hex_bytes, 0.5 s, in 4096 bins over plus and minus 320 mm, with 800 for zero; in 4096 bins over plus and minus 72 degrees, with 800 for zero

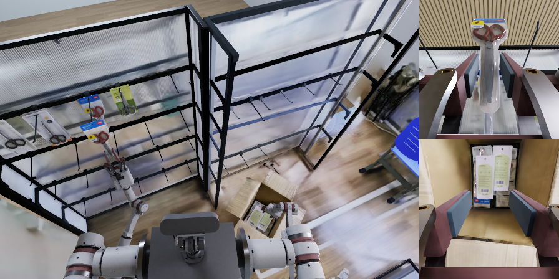R 389 1534 467, 0 98 18, 83 10 -55, 47. L -435 885 536, -18 -90 39, 92 0 40, 26. Camera 1995, 1 82 57, 100 -1 0

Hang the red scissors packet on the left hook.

8008008008008008006327968057E6801804800FF9
